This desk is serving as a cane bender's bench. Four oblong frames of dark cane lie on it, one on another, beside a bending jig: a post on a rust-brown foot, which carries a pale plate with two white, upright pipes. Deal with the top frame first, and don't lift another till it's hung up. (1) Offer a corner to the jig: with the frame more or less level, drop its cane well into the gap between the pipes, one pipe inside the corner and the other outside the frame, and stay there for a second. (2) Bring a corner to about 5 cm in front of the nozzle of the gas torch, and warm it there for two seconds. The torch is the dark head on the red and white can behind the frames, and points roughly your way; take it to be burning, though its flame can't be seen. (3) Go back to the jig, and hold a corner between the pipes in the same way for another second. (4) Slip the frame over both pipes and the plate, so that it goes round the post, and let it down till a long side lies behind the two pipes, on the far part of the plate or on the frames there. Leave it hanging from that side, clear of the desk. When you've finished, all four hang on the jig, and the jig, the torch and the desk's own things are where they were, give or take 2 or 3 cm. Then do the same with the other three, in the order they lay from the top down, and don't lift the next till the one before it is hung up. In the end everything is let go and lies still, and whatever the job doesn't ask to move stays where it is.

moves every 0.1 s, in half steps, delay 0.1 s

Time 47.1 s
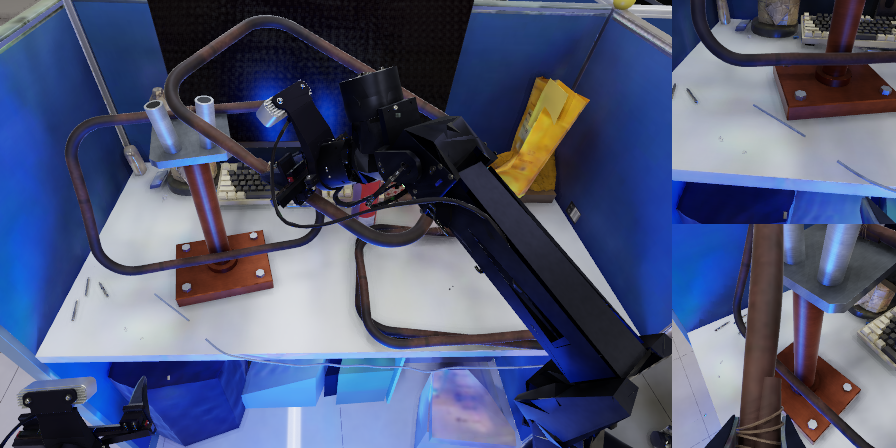C545 R481586357421548538546506589019 L426645309493525596599495509088

R512530519499516488490
R510514525505514492490
R510508523507514493490
R508506523507512493490
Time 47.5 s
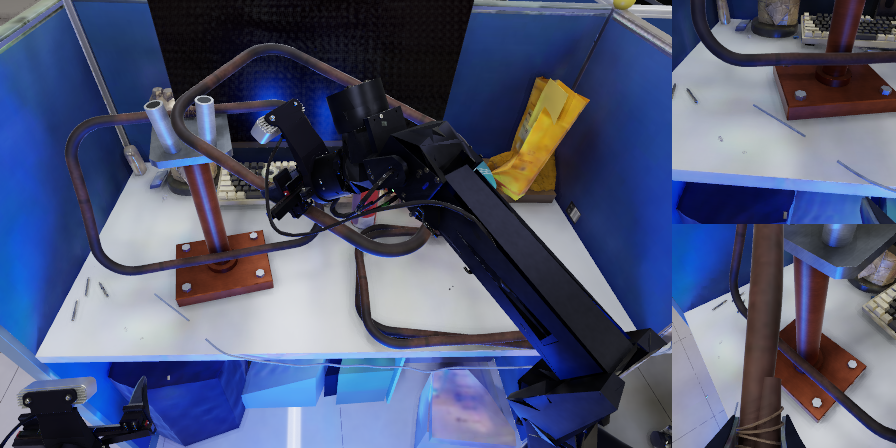C545 R481592356424554536547508588019 L426645309493525596599495509088

R508510523507512493490
R508512525507512493490
R508510525507512493490
R508510525507512493490
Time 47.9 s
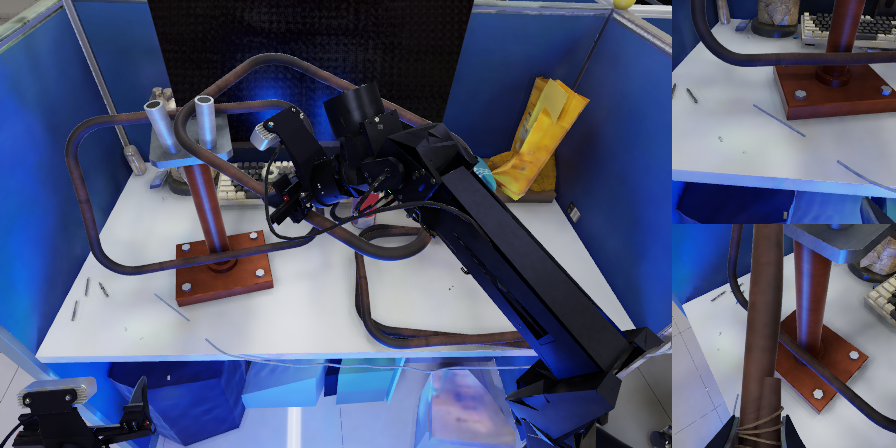C545 R481594355426557535548508587019 L426645309493525596599495509088

R508510525507512493490
R508504525509512493490
R506500527510512495490
R506496527510512497490
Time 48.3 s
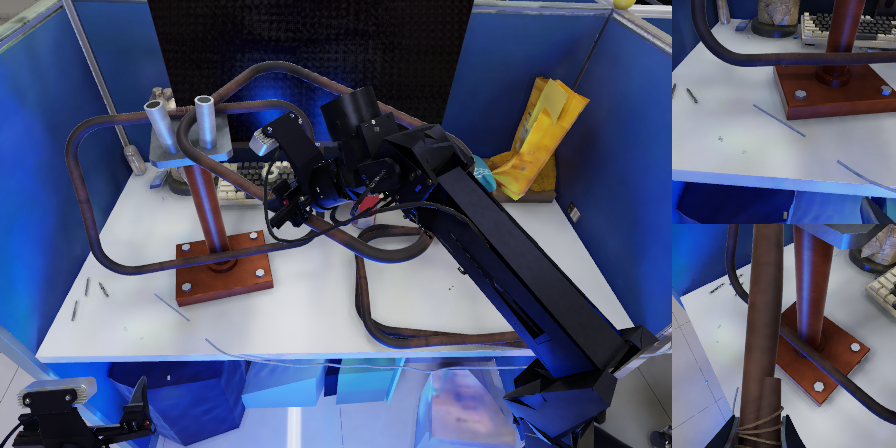C545 R482597355427559535548508587019 L426645309493525596599495509088

R506494527510512497490
R506494527510512497490
R508494527510512497490
R506492523508510499490
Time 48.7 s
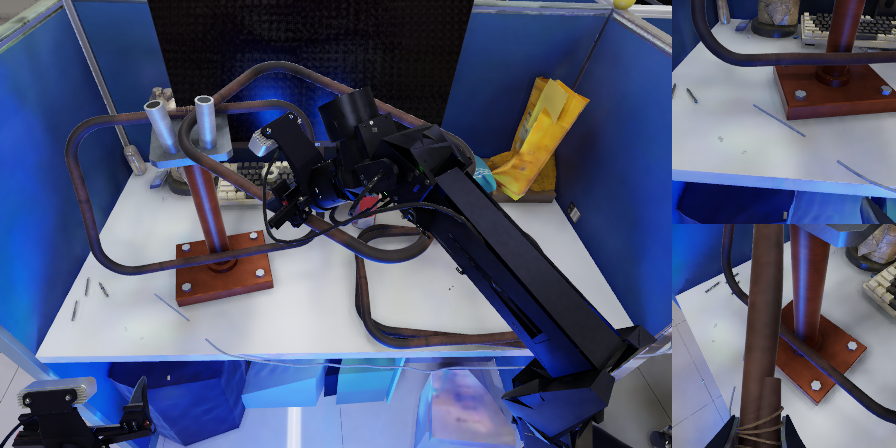C545 R482597356429560536550507586019 L426645309493525596599495509088

R503492514506506501490
R501496508
R502500504
hold
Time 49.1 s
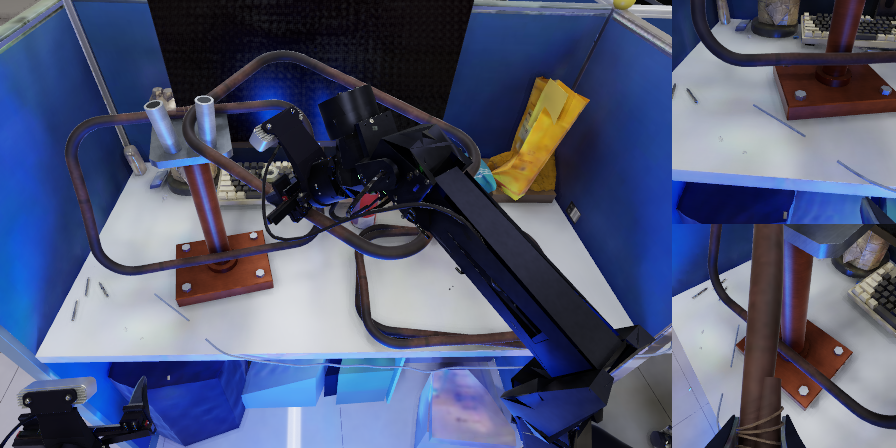C545 R482596358430558540552504585019 L426645309493525596599495509088

hold
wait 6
R500488500502500502490
R498478500506500505490
R494456501509500513490
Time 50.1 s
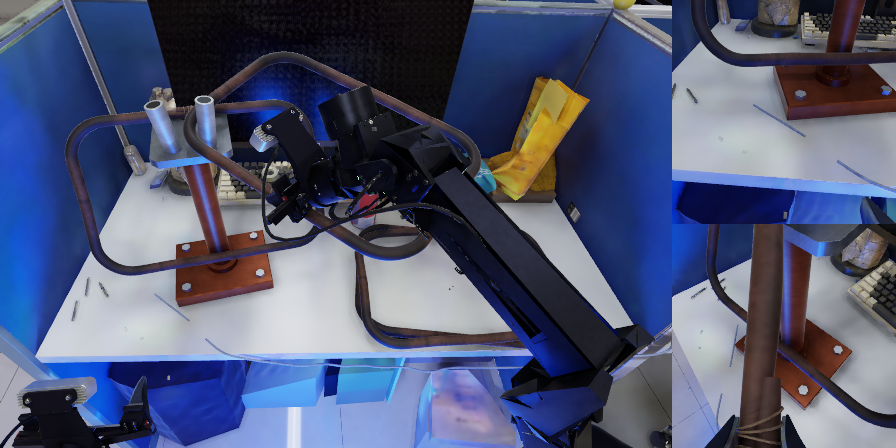C545 R482595358429558541553504585019 L426645309493525596599495509088

R492438503512498519490
R492434499512498519490
R493438491511496517490
R508460475505498510490
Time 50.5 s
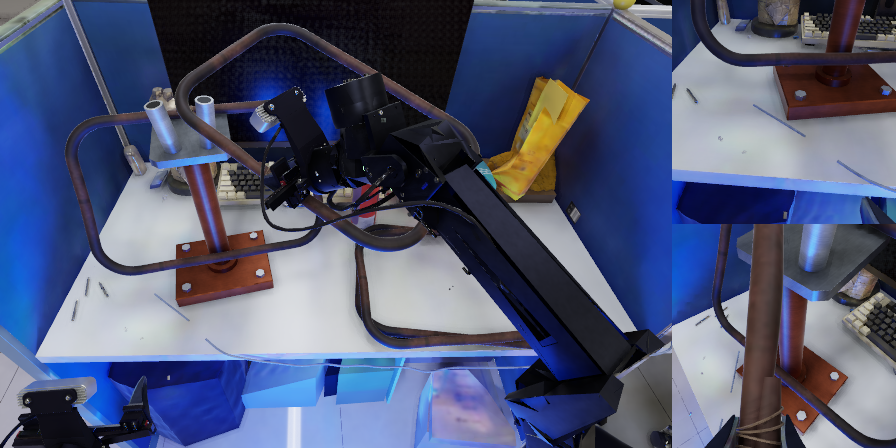C545 R481587359425549545553503585019 L426645309493525596599495509088

R520474458501498506490
R531484443498498502490
R534492435496498500490
R533500441494498497490
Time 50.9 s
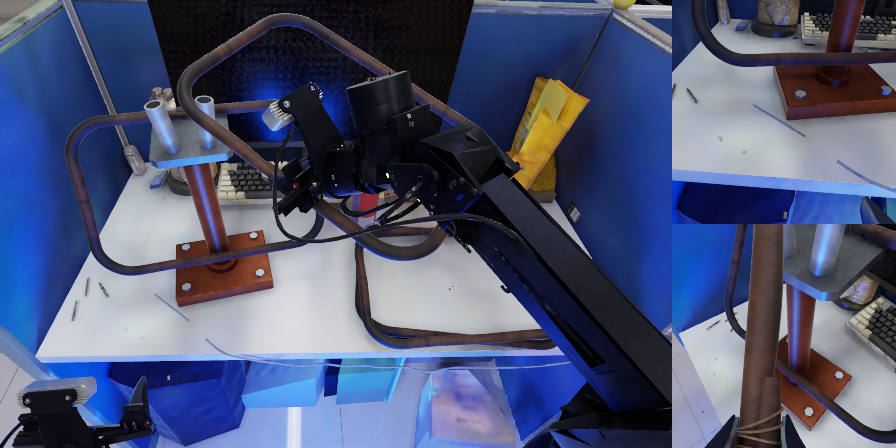C545 R486583351424547544552505585019 L426645309493525596599495509088

R535508443494500497490
R537520441492500495490
R538522439492500495490
R522512462
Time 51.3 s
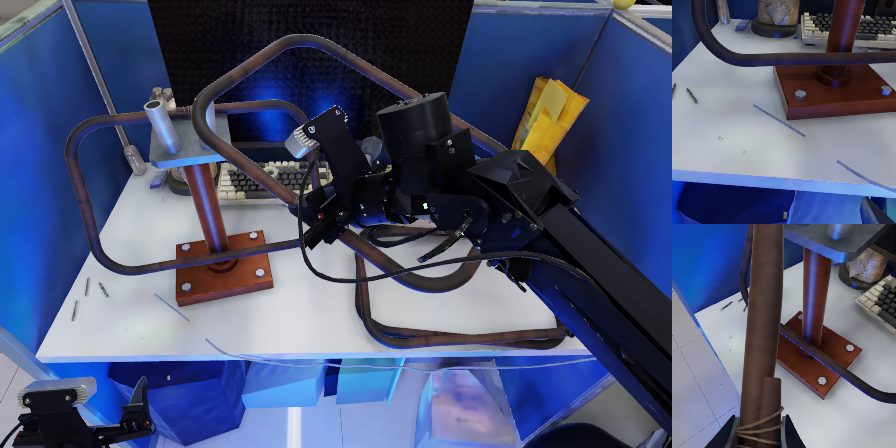C545 R494584339425550543553507585019 L426645309493525596599495509088

R521520464494500495490
R526536456493500493490
R533544445491500493490
R521526464494500495490
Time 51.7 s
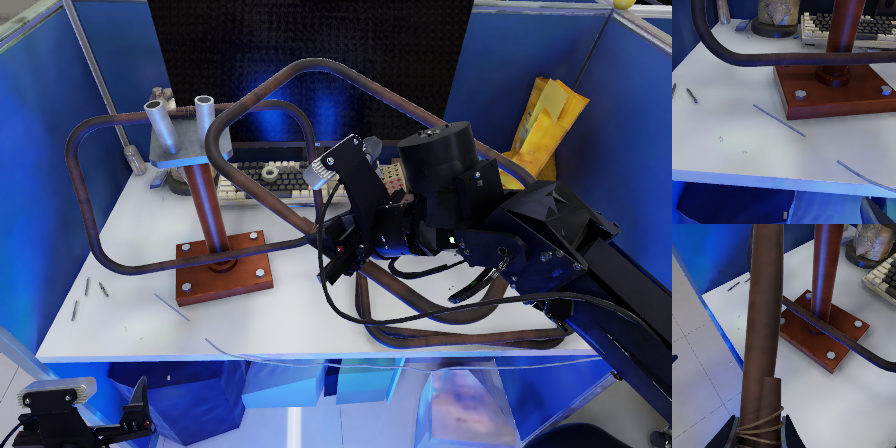C545 R499589330426554541553508585019 L426645309493525596599495509088

R519528468496500496490
R524542460495500493490
R529550450493498491490
R517532469496500496490
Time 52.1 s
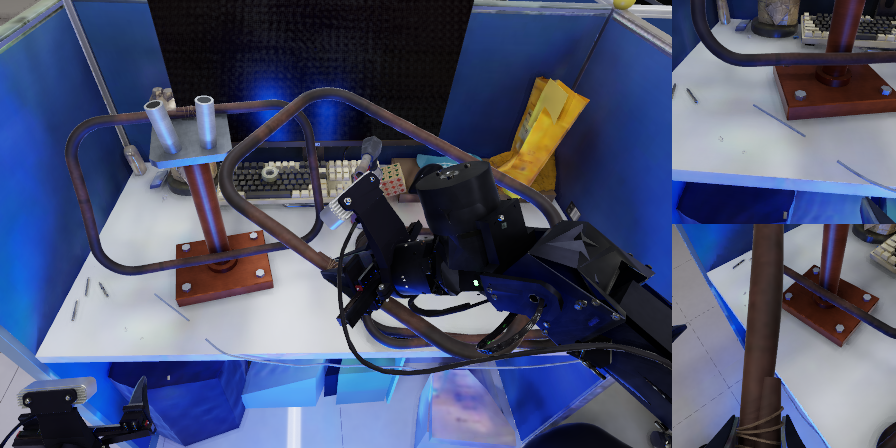C545 R505596321428557539553509584019 L426645309493525596599495509088

R517536471496500496490
R521546464495500493490
R526554454493500493490
R517536471496500496490
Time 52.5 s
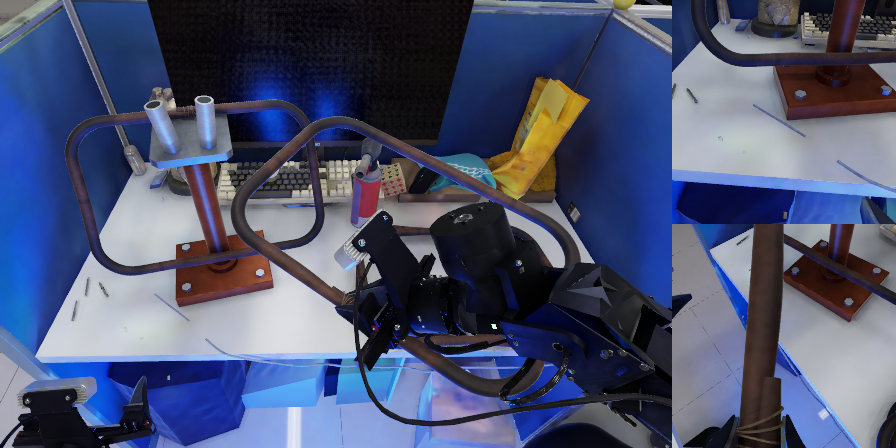C545 R509602314429560537553510584019 L426645309493525596599495509088

R516540477497500494490
R520550474497500494490
R523558470493498493490
R516542479494500495490
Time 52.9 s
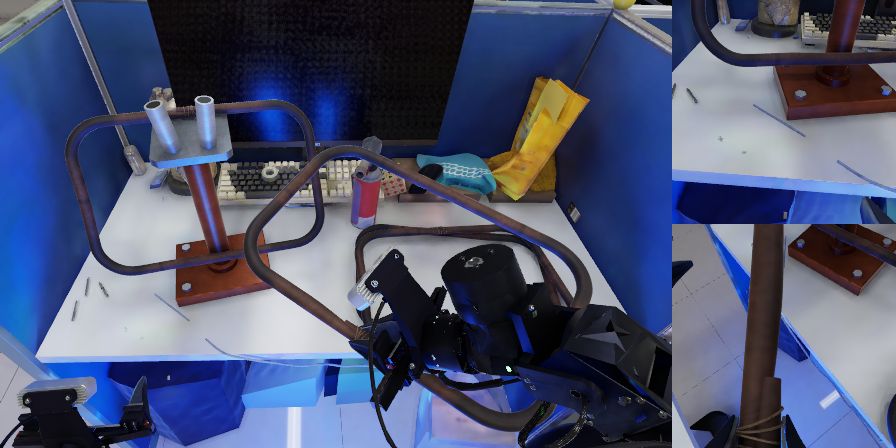C545 R514612307431564535553511584019 L426645309493525596599495509088

R511534489496500496490
R510532495
R510532499496498496490
R508528499
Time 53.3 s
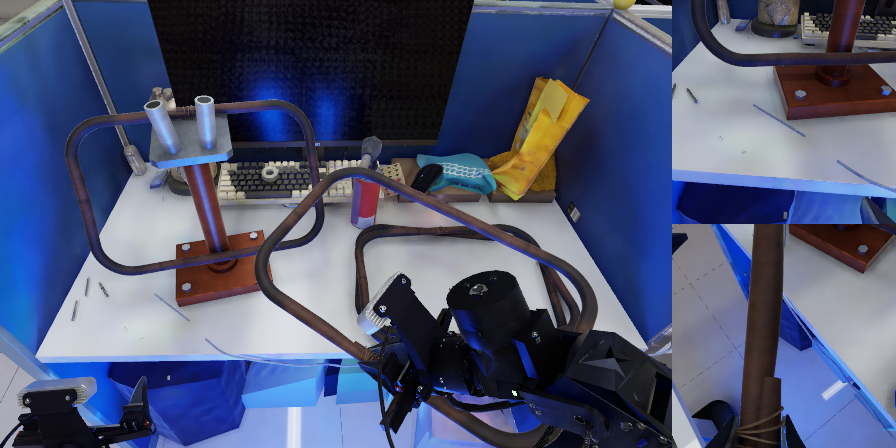C545 R517618306433565534554512584019 L426645309493525596599495509088

R504522496
R504520496496498498490
R504518498
R504518498
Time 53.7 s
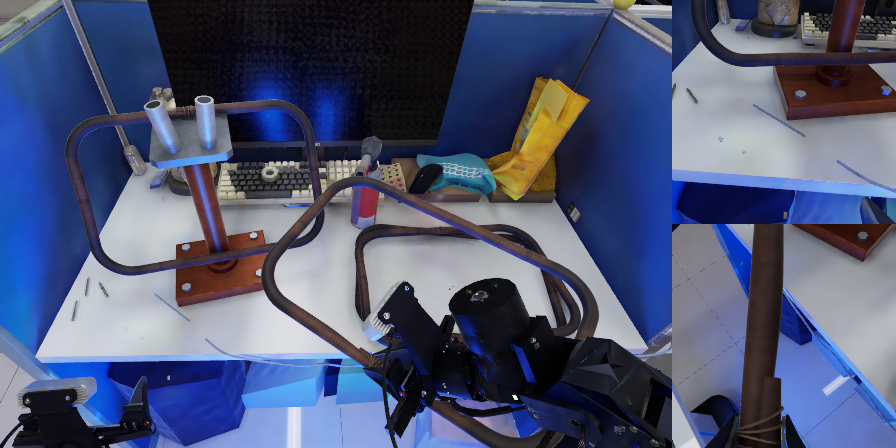C545 R518621305433566534554512583019 L426645309493525596599495509088

R502518496
R502514498
R500510498
R498506498
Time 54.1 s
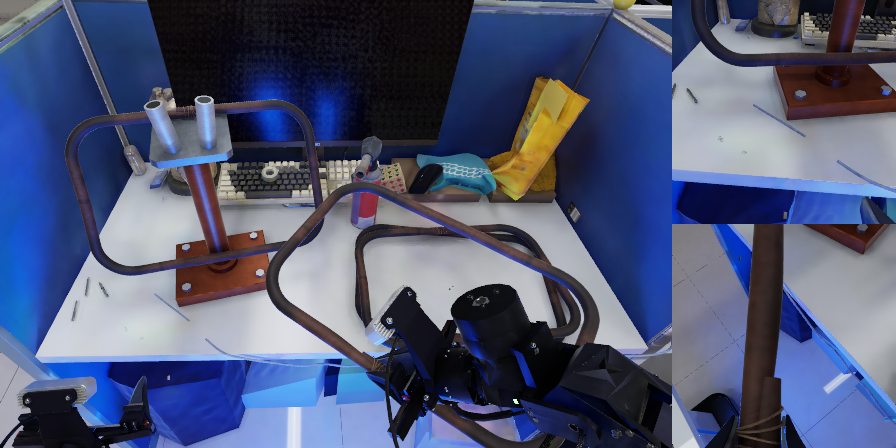C545 R519623305433566534554513583019 L426645309493525596599495509088

R496506498
R496506498
R498506500
R498504500
hold
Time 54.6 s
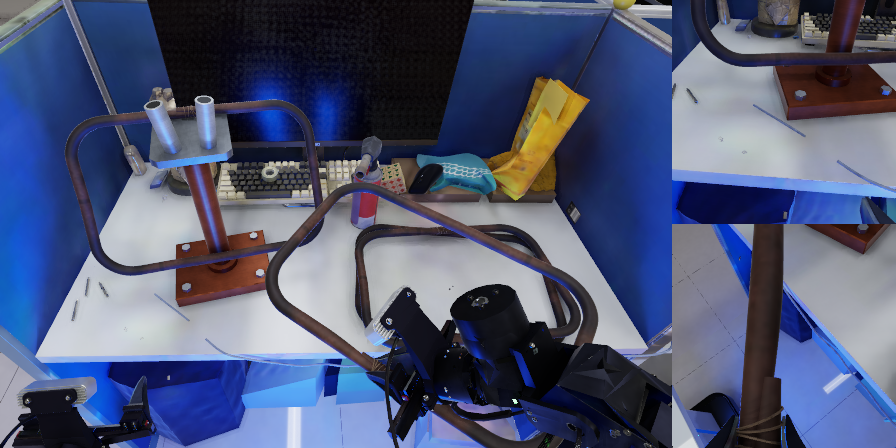C545 R519623305433566533554512584019 L426645309493525596599495509088

hold
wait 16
R496492498
R492482497
R482458504504500502490
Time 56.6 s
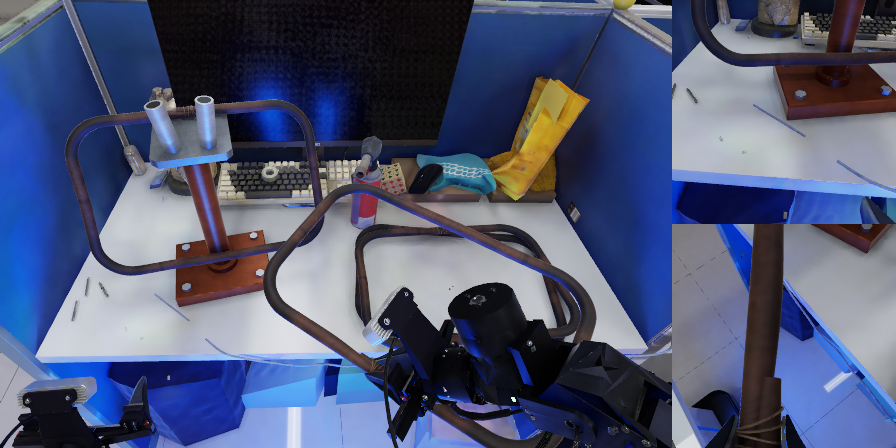C545 R518622305433567532552512584019 L426645309493525596599495509088

R477440512506502505490
R469422535507504507490
R463416553507506507490
R460418567507506507490
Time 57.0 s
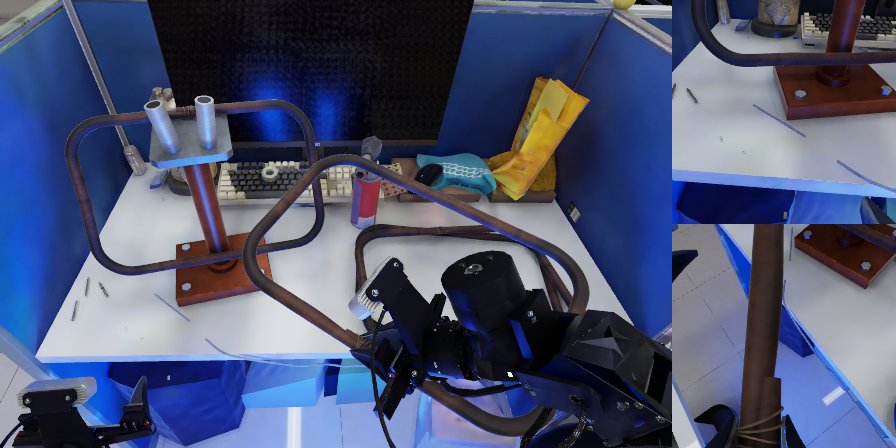C545 R510607310430562535551511585019 L426645309493525596599495509088

R461422573507504509490
R459428579509502509490
R455432576509500509490
R458446568509500507490
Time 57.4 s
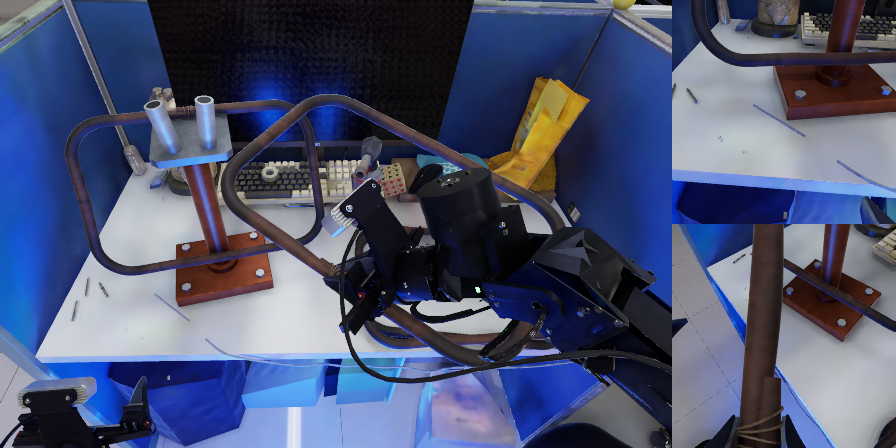C545 R502592326427556540553509584019 L426645309493525596599495509088

R463458559507500507490
R467464555505498507490
R479476534504498504490
R477482536506498503490
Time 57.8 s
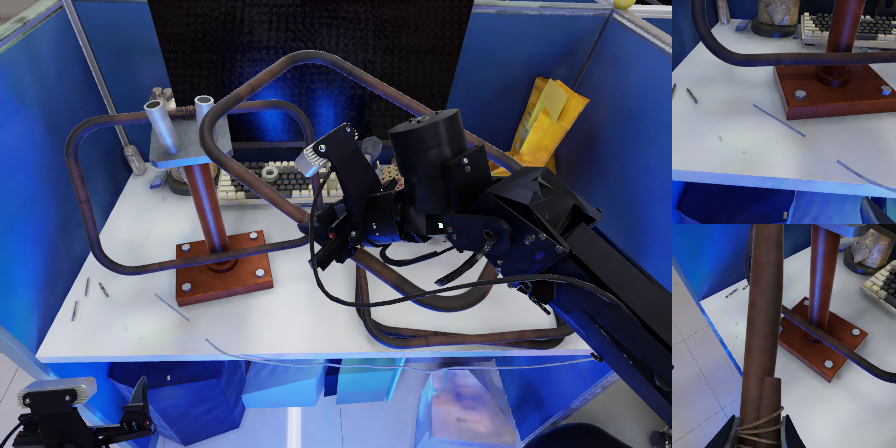C545 R496586336425552542553508585019 L426645309493525596599495509088

R470480547508500505490
R463478557509498507490
R462484561507500507490
R460484563510498505490
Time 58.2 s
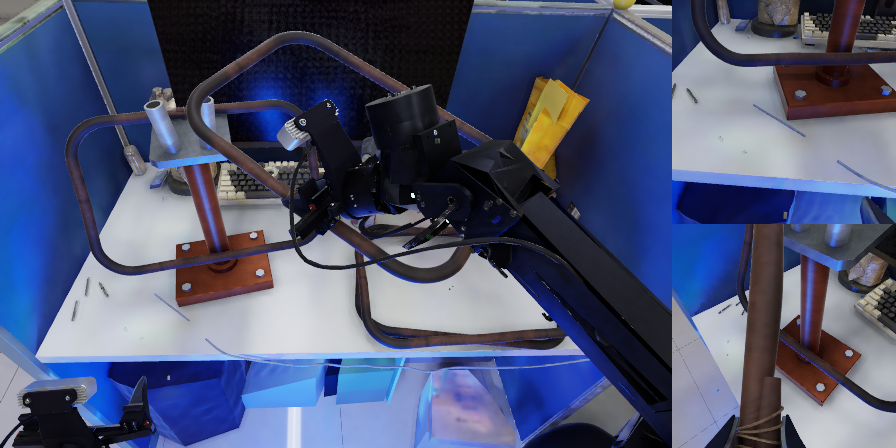C545 R489584345424549543552506585019 L426645309493525596599495509088

R465488557510498505490
R470500547506498503490
R474504544
R484518525500500496490
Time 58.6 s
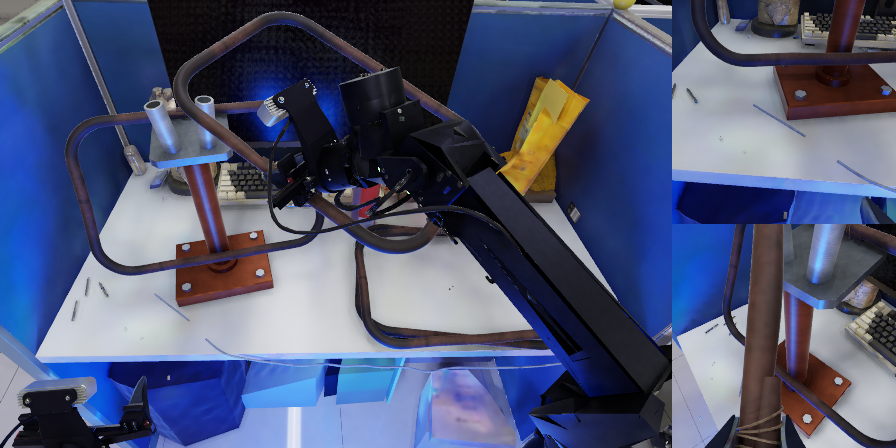C545 R482583357423546544552504585019 L426645309493525596599495509088

R497532508495500490490
R504542498491502485490
R505552494491502483490
R505544494493502485490
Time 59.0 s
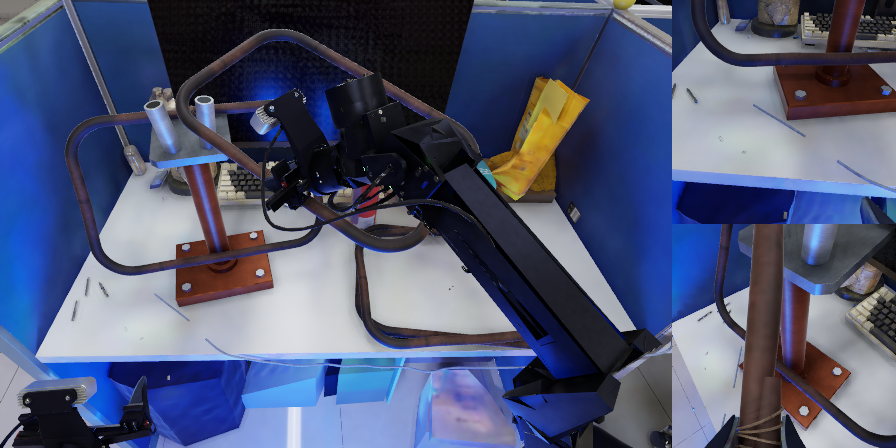C545 R481592358427554542552504585019 L426645309493525596599495509088

R504532496495502490490
R504512500
R504504502
hold
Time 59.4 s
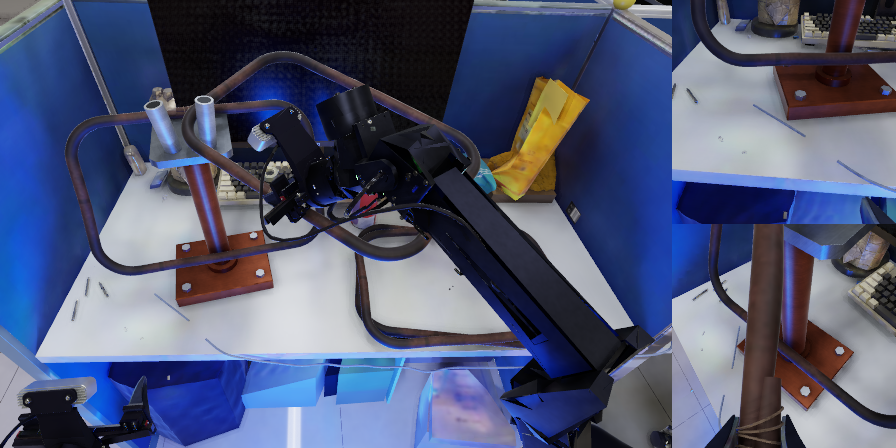C545 R482596358430558541553504585019 L426645309493525596599495509088

hold
hold
hold
hold
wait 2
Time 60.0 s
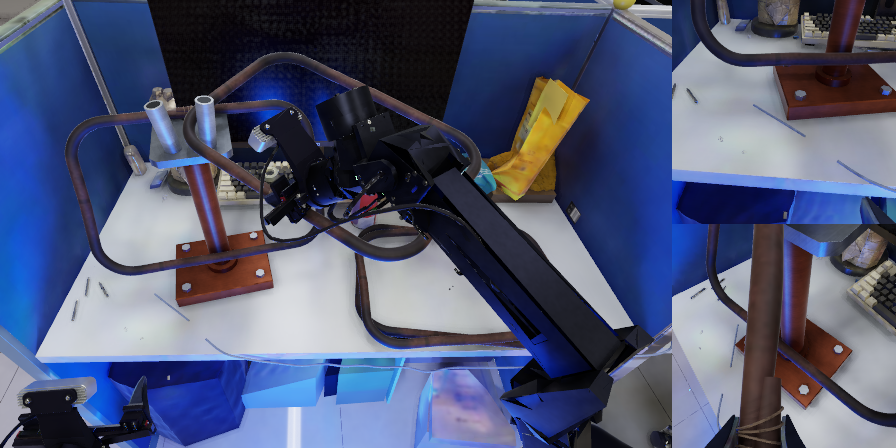C545 R482596358430559541553504585019 L426645309493525596599495509088

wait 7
R500490500502500502490
R500480500503500506490
R498456504509498513490
R493434505512498519490
R494434503512496519490
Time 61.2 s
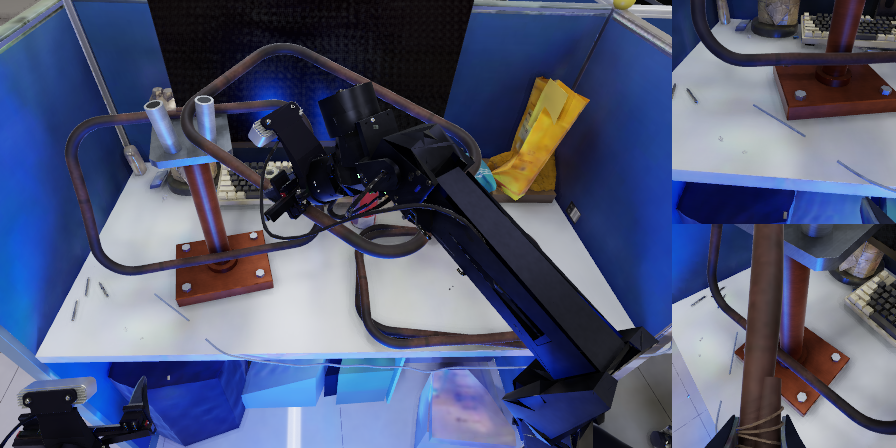C545 R481591359427553543553503585019 L426645309493525596599495509088

R492444499511494517490
R491466487507486511490
R488480477508480505490
R485492465510470499490
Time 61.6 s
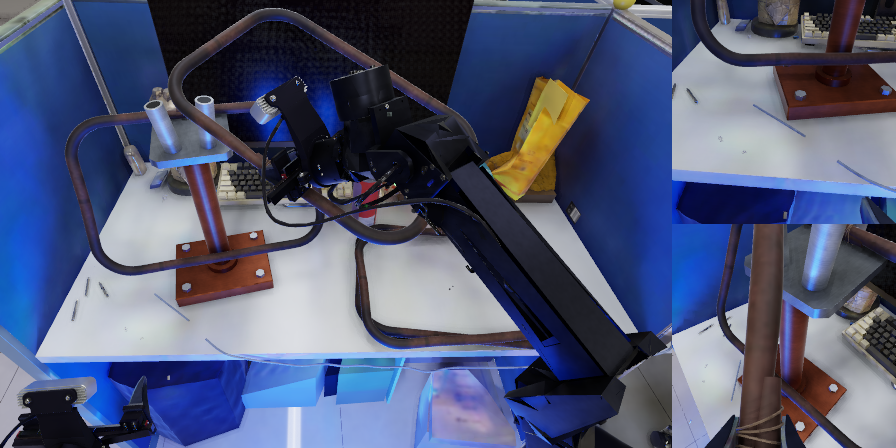C545 R480584358422546542548501588019 L426645309493525596599495509088

R482502458512464495490
R474516455515460491490
R472526457515460487490
R465536461517460485490
